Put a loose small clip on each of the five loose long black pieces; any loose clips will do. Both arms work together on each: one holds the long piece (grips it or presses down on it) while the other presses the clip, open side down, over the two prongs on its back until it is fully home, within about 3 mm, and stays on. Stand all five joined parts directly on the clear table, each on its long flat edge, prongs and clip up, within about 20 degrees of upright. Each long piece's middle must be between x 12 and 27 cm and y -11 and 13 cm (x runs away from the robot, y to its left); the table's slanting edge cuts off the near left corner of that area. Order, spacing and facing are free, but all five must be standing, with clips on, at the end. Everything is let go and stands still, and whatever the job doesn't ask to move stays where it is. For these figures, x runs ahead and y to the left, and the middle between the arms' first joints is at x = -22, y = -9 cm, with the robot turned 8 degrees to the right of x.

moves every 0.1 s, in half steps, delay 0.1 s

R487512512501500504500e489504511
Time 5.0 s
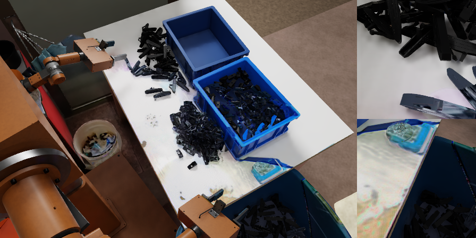C559 R543724307572537558568474432088e440705203 L437723470572537558562502422088e322716381

R452536546505500511500e460514544 L501504498
R409556591510500520500e425520583 L501504498
R377558627514500527500e404516611
R367540644516498527500e402506620
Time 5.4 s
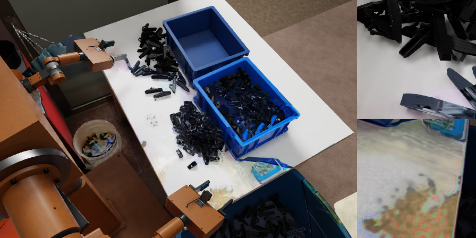C559 R526734323567543560571487430088e429707215 L437723470572537558562502422088e322716381

R383514633516496521500e417496605
R423500589512498513500e448494568
R471498537504498505500e483498528
R496498509
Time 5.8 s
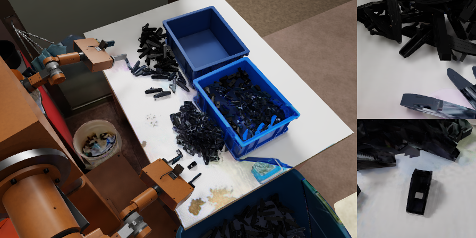C559 R509736341561546565573500431088e416707231 L437723470572537558562502422088e322716381

R503498503
hold
hold
L508504498498500501500e508502500
L528514490493500504500e534510503
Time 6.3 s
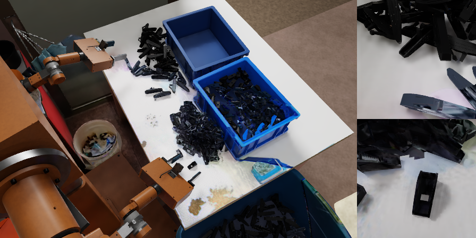C559 R509736342561546565573500432088e416707231 L437724470572538558562502422088e325717381

L554520479486498508500e566516507
L578520466482500511500e592520510
L592510458482502511500e608516510
L593500452483504513500e611510511
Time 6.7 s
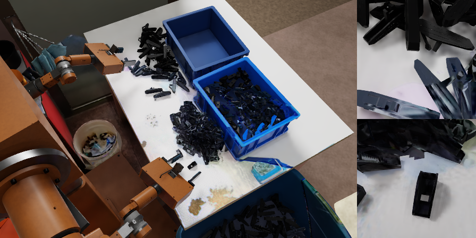C559 R509736342561546565573500432088e416707231 L451729463568552552562497422088e339719383

L586490452487504512500e603504512
L570482460492504508500e583500509
L543486474495504504500e551498505
L518492489e521498502
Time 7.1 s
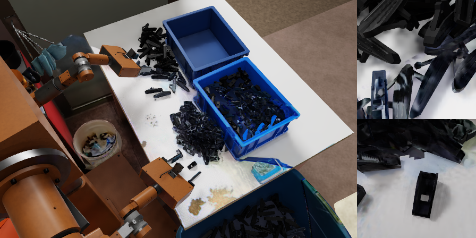C559 R509736342561546565573500432088e416707232 L465727454566559546560495420088e355720385

L504498499
hold
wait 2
L511508495497500503500e516498504
L543526482489504511500e551496521
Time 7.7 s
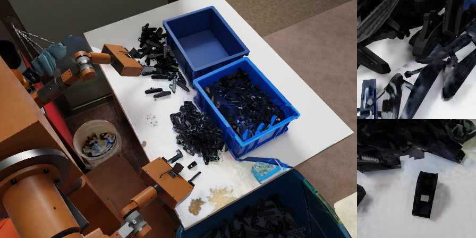C559 R509736342561546565573500432088e416707232 L466727454565560546560495420088e359719386

L579540464479510522500e593486543
L603540451475516530500e628472561
L605526445475518538500e645456568
L590504442479518543500e651438569
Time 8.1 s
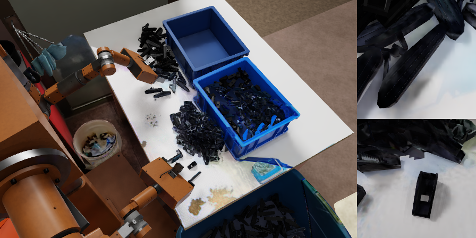C559 R509736342561546565573500432088e416707232 L479734448557575533557494418088e375717393

L500500500500500500500
L500500500500500500500
L490540492490498523500
L506504498497500505500
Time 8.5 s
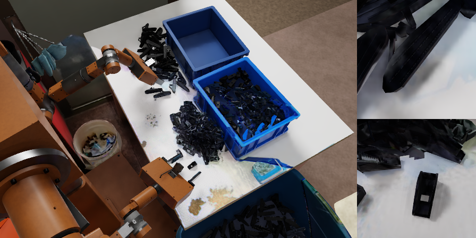C559 R509736342561546565573500432088e416707232 L477737447551580532557497418088e378716395

L498514501494500510500
L498496507e500498516
L499500502e492502510
L501502502
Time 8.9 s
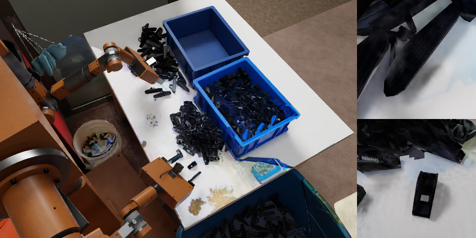C559 R509736342561546565573500432088e416707232 L476740448546583529557497418088e379715396

L500500500
hold
hold
R505508505502502499460 L498488499
R513516511502502499460 L495476497
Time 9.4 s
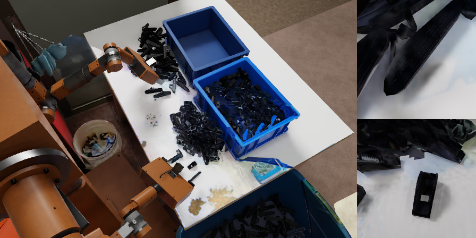C559 R509737342561546565573500431079e416707232 L476740447546584529557497418088e379715396

R514520515500500500460 L495472495
R511514511500500500461 L497478497
R508510506500502500473 L506484492499502502500
R508508506500502500486 L515488486498504507500
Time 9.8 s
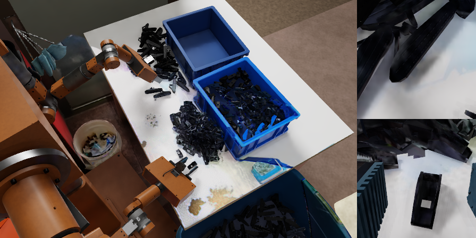C559 R512740344561546564572500431032e418708234 L475736446545584529557497418088e382714397

R506508507502500499495 L521486484496506509500
R506508507 L522484484496506509500
R505508505 L523484485496504507500
R505504505 L523490485496504507500
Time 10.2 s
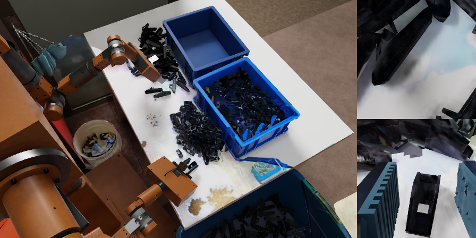C559 R513742345562545564572499431029e419709235 L479733443541588525555498416088e388712398

R503504503 L523494485496506509500
R503504503 L525496485497506511500
R503504503 L525496487496506509500
R503504503 L525496485494506510500
